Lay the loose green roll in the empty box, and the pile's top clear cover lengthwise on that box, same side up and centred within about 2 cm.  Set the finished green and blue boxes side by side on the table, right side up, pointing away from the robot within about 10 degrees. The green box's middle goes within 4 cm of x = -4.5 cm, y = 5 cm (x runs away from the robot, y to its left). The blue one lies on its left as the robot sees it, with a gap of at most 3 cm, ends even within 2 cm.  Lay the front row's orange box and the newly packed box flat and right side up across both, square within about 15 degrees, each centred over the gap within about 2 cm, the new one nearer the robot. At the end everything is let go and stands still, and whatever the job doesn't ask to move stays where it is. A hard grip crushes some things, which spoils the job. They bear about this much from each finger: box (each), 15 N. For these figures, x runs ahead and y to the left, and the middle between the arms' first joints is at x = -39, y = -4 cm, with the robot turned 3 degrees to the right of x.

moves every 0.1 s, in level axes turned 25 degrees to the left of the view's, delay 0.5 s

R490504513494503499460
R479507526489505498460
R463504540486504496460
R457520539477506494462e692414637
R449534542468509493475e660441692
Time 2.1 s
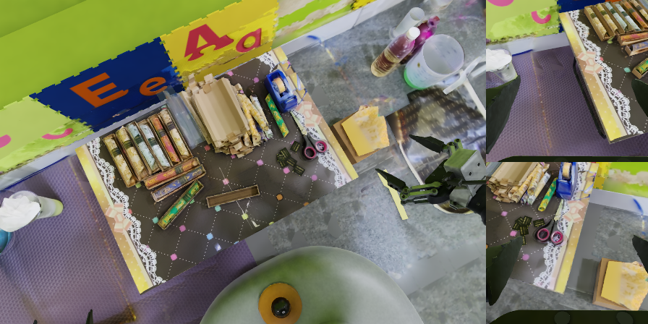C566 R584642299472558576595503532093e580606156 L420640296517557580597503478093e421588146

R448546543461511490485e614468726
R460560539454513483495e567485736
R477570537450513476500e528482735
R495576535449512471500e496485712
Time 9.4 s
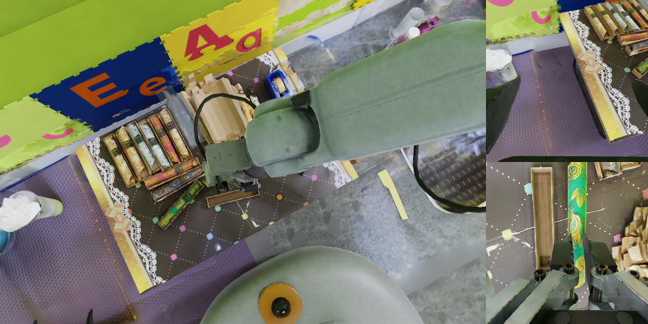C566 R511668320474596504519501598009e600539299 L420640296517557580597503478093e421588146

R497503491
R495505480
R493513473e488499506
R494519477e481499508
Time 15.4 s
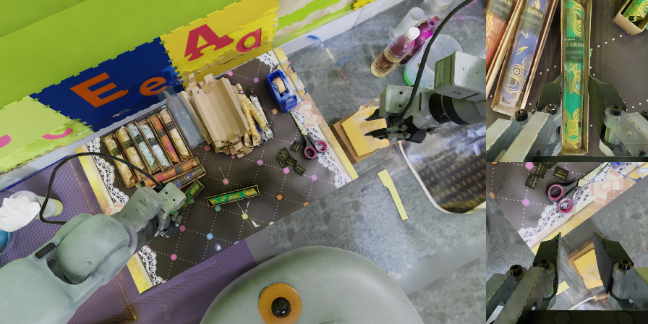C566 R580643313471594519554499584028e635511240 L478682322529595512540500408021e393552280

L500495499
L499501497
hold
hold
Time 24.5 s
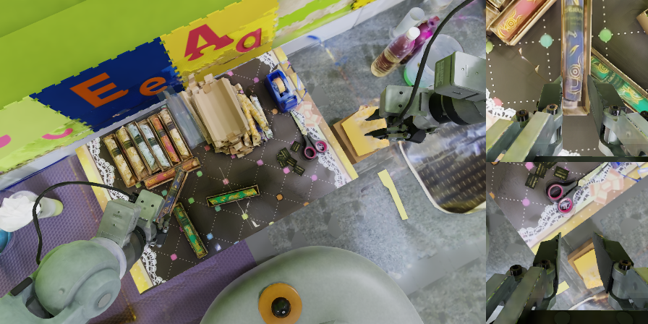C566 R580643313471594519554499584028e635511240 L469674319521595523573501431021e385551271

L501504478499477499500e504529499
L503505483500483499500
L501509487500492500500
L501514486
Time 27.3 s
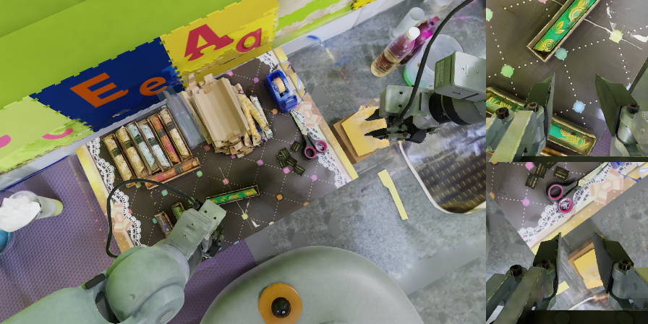C566 R580643313471594519554499584028e635511240 L495673306529595513544499410035e396556282

L501508508501509501500e518494508
L501502505
L499499503
L500499502
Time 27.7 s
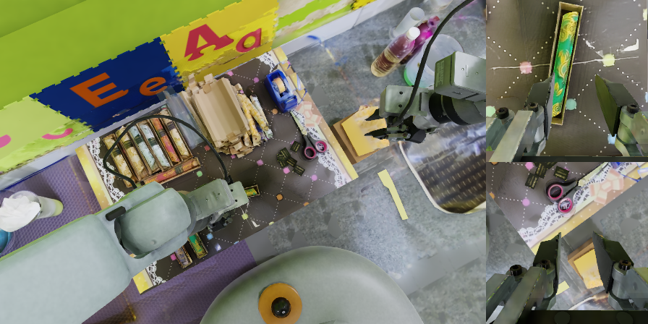C566 R580643313471594519554499584028e635511240 L507674311532595497493499400035e414546295

L500499502
hold
hold
hold
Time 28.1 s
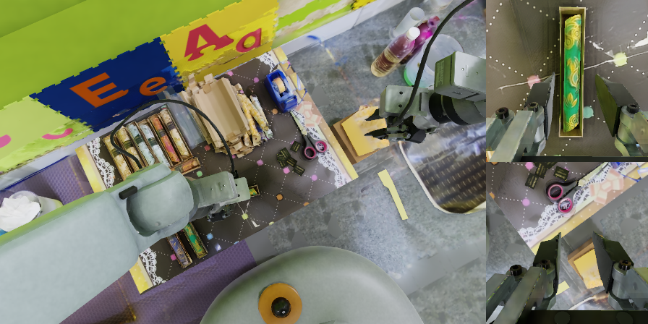C566 R580643313471594519554499584028e635511240 L508677313530595494481500402035e421544299

hold
L500505500500500500495
L501509500500500500495
L500513499500500500495
L500513498500500500495
L499509499500500500495
L500504499500501500495e505499502
L500501500500501500495e504497502
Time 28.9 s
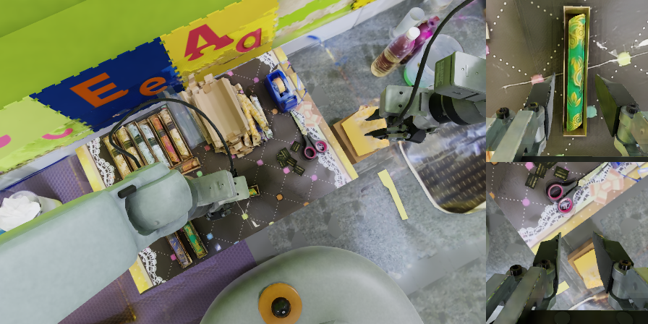C566 R580643313471594519554499584028e635511240 L508678314530595495481500402034e421544299

L500500500500500500495
L500500500500500500495
L500500499500500500495
L500495500500500500495
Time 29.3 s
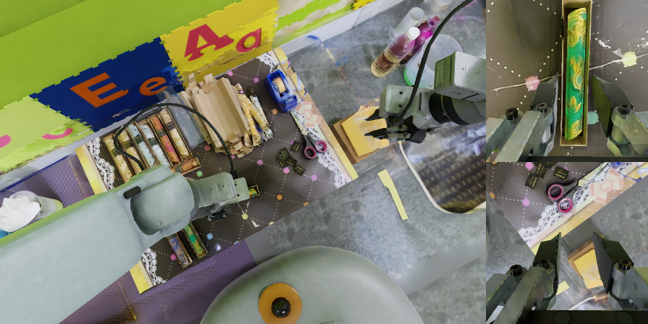C566 R580643313471594519554499584028e635511240 L508681313531595494481500402028e422547299

L500489500500500500495
L500479500500500500508
L501473499
L501482499
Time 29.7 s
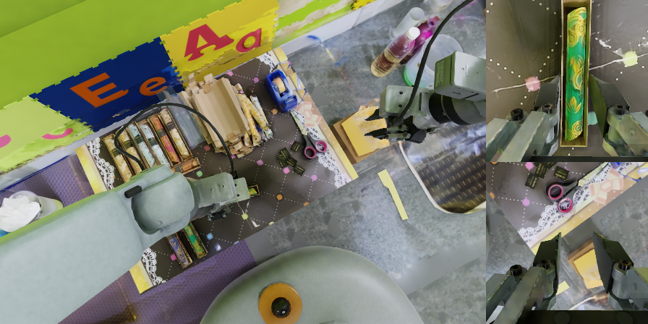C566 R580643313471594519554499584028e635511240 L508682313531595494481500402025e423546299

L501494499
hold
hold
hold
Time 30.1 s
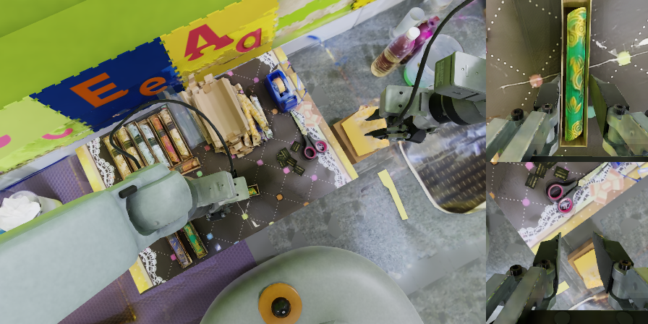C566 R580643313471594519554499584028e635511240 L508676314531595494481500402024e422543299

L488497494500497501500
L476493490500494501500
L462493484500490500500
L454496480500488499500
L449500476499488500500
L451501476499489500500e460493466
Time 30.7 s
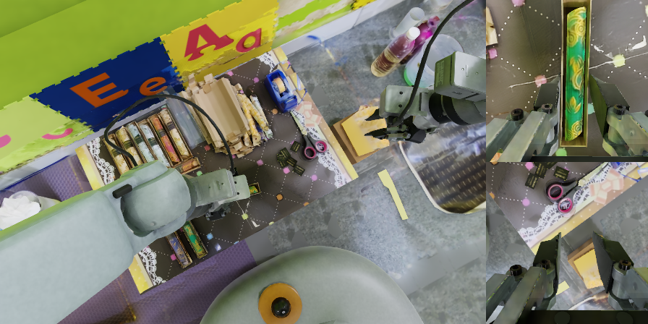C566 R580643313471594519554499584028e635511240 L508673313531595495481501402024e419540297

L458502480500491500500
L464504483500492500500
L477507489500496500500
L485510493
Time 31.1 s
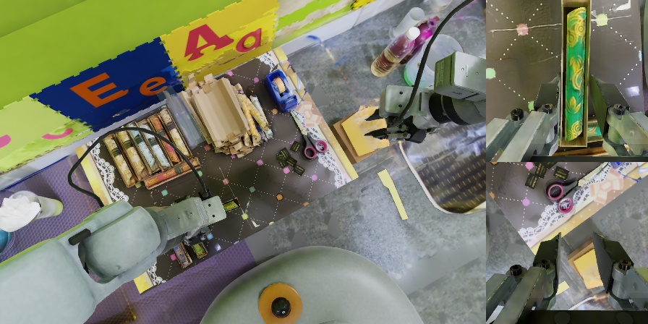C566 R580643313471594519554499584028e635511240 L491671308531595500496501400024e405538288

L494510498
L496512499
L499507501e505500506
L500503501e505497504
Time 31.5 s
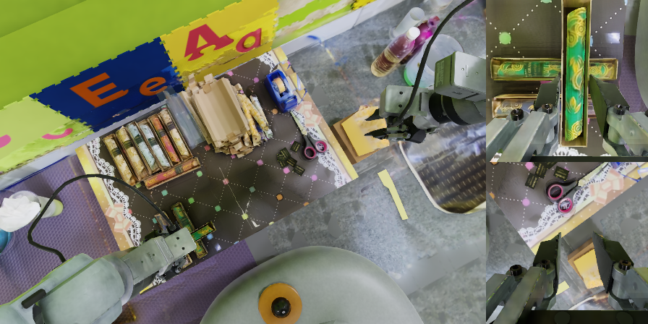C566 R580643313471594519554499584028e635511240 L475673301530595503509500400024e392537277

hold
hold
hold
hold
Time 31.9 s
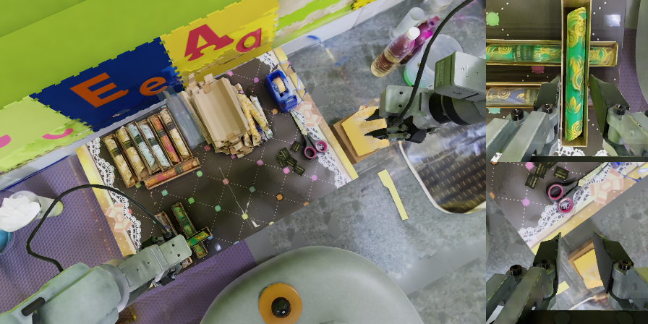C566 R580643313471594519554499584028e635511240 L472677299530595503510500400024e391538276

hold
L500499501500500500514
L499499501500500500512
L500488501500498500509
L501477500500497500500
L508475515500488499500
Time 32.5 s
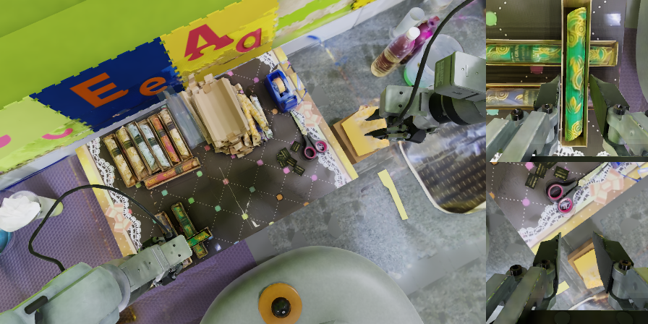C566 R580643313471594519554499584028e635511240 L472677299530595503509500400024e392537277

L514479529500479499500
L519486543500473500500e511502513
L521492549500470500500e520505523
L522496554501469500500
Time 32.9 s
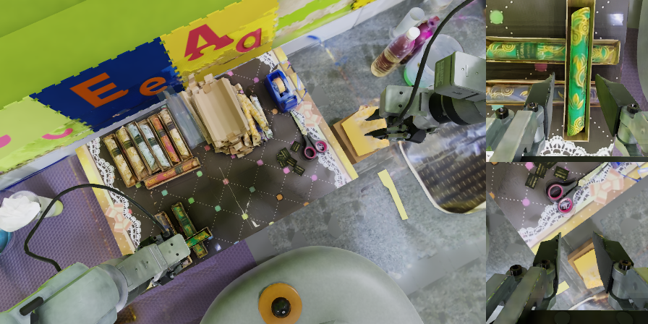C566 R580643313471594519554499584028e635511240 L471673300530595504512501401035e391536276

L521498553501468500500
L522499553500469500500
L524499554500469500500e537510530
L523501556501468500500e540512529
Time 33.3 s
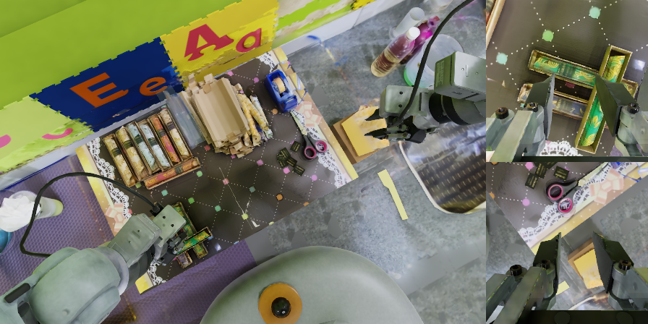C566 R580643313471594519554499584028e635511240 L477667313528595513543500410035e392536277

L522502556501469500500
L520505555501468500500
L521505557501468500500
L518509547501473499500e534540514
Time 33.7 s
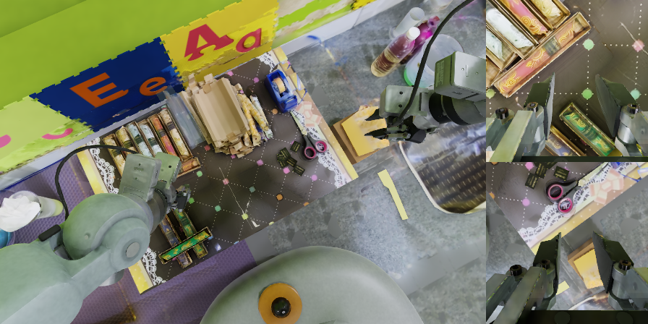C566 R580643313471594519554499584028e635511240 L485666334518595524579500439035e403542288

L513512540501477499500e527546507
L507518523500482499500
L506517514500486499500
L501510506500493500500e506522499
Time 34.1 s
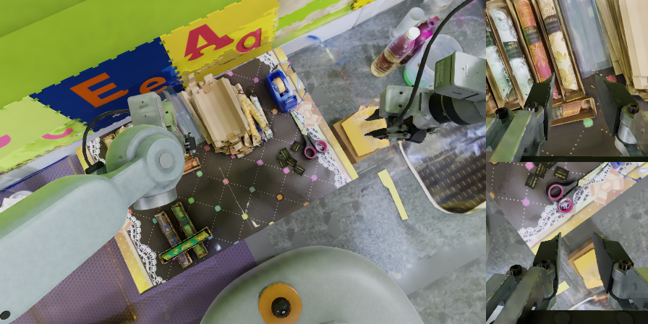C566 R580643313471594519554499584028e635511240 L494668355505595530598501481035e420549298

L500504502e499516497
hold
hold
hold
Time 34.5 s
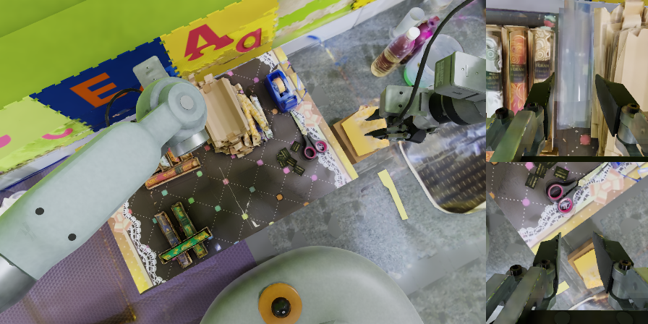C566 R580643313471594519554499584028e635511240 L499673368496595531599500511035e431562302

hold
hold
hold
hold
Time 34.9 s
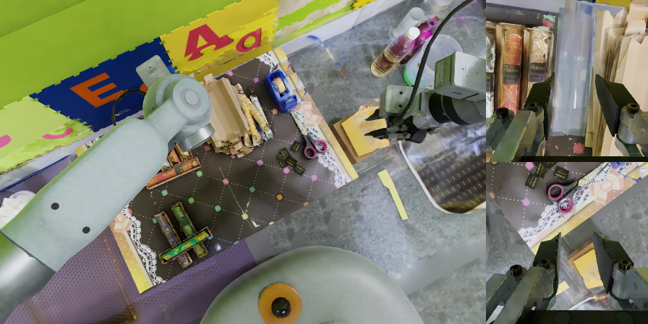C566 R580643313471594519554499584028e635511240 L500674369495595531599500515035e433567302

L500505500
L499511500
L499513500e500518496
L500512499e499520495
L502509498
L500506500
L500503501
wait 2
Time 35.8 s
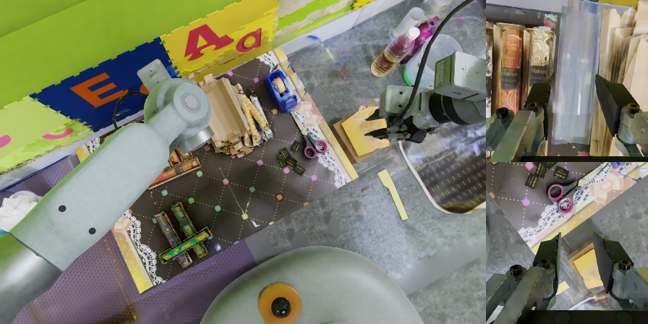C566 R580643313471594519554499584028e635511240 L499678369495595531599501514035e433571301

hold
hold
hold
hold
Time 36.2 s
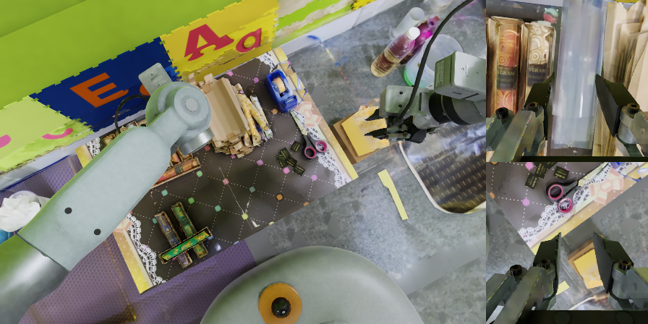C566 R580643313471594519554499584028e635511240 L499680369495595531599501515035e433573300

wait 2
L500500500500500500495
L500500500500500500495
L500500500500500500494
L500500500500500500494
L500500500500500500494
L500500500500500500494
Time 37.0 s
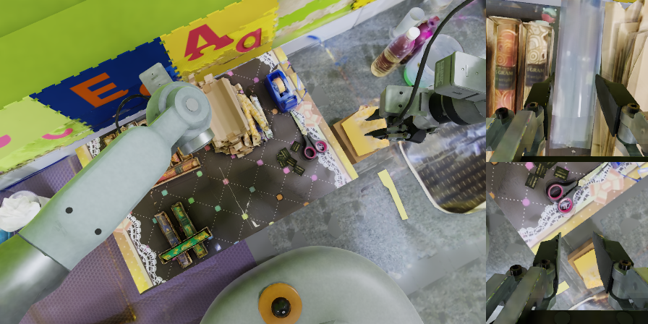C566 R580643313471594519554499584028e635511240 L499680369495595531599500515035e433574300

L500500500500500500494
L500500500500500500494
L500500500500500500494
L500500500500500500495
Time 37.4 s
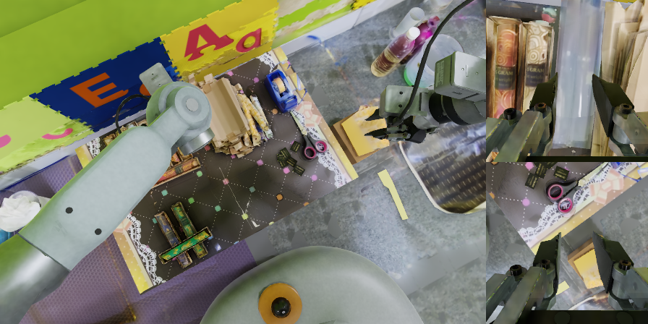C566 R580643313471594519554499584028e635511240 L499680369495595531599500515028e433574300

L500500500500500500495
L500494500500500500507
L500489500
L501480500
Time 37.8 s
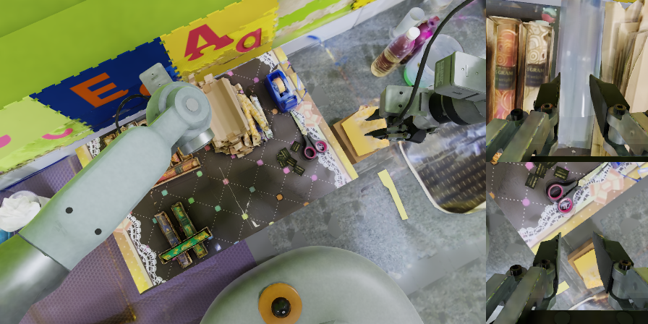C566 R580643313471594519554499584028e635511240 L499680369495595531599500515025e433573300

L500474501e491499498
L501482501e493503497
L502494500
L500501498
hold
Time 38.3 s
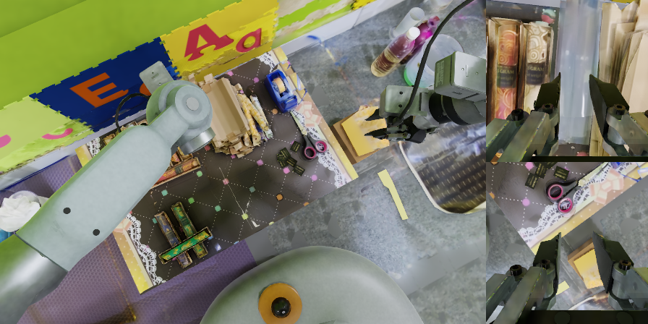C566 R580643313471594519554499584028e635511240 L499678368495595531599501514024e432573300

hold
hold
hold
hold
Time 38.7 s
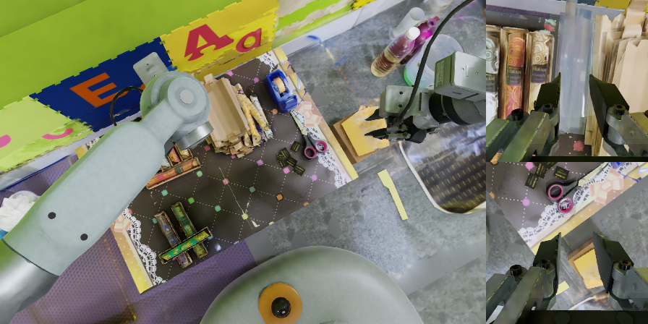C566 R580643313471594519554499584028e635511240 L500672369495595531599500515024e429572300

L495489490
L490479480
L488480472500506499500
L489487466500513499500
L482493457500526500500e451493476
L480494450500536500500e444490469
L476496444499539500500
L478498441499541500500
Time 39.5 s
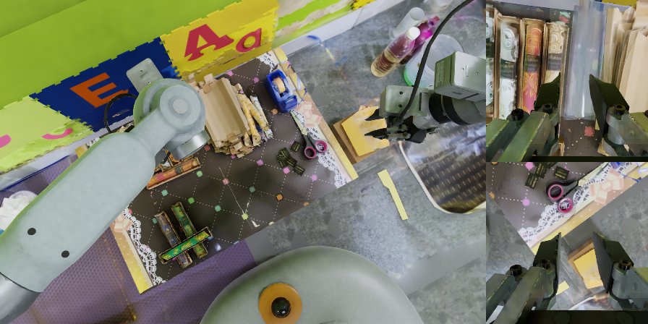C566 R580643313471594519554499584028e635511240 L496668364495595531599501514024e423570298

L476499442499541500500
L474500441499540500500
L473500442500540500500
L471502442499540501500
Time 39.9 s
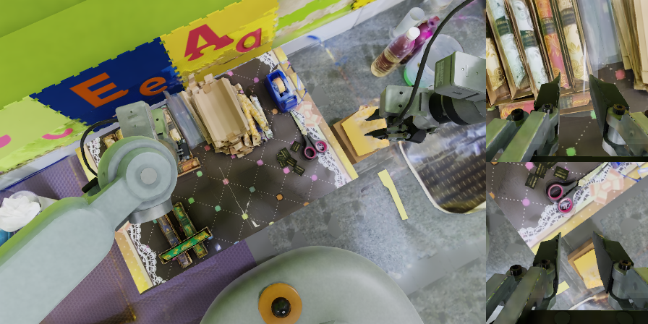C566 R580643313471594519554499584028e635511240 L487665348507595531597501474024e404565288

L474506446499536501500e486470476
L478505454499533500500e493471484
L482506464499525500500
L485508474500516500500
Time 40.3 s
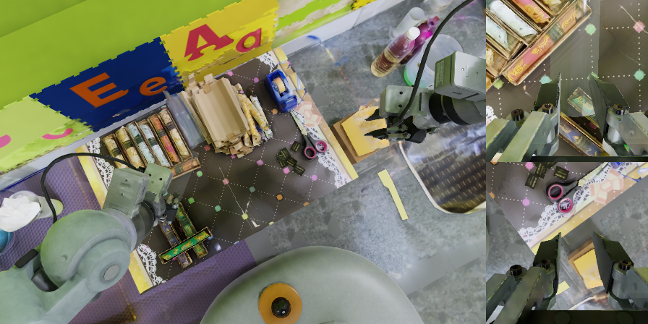C566 R580643313471594519554499584028e635511240 L477664323526595520559501419024e387551273

L491512482500508500500
L494515486e502498503
L497514493e505498508
L498512496
